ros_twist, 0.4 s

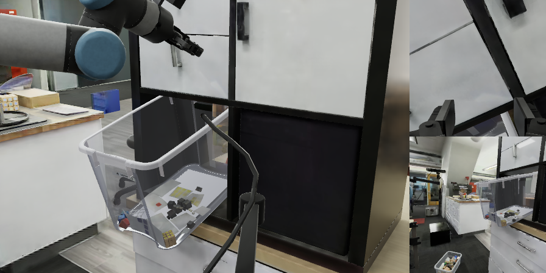R 661 -125 502, 92 0 -40, -17 -91 -38, 48. Camera -113 -741 570, 77 57 -28, 59 -80 0

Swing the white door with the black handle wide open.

twist: {linear: {x: 0.035, y: -0.087, z: 0.092}, angular: {x: -0.60, y: -0.18, z: 0.18}}
gripper: {position: 0.048}
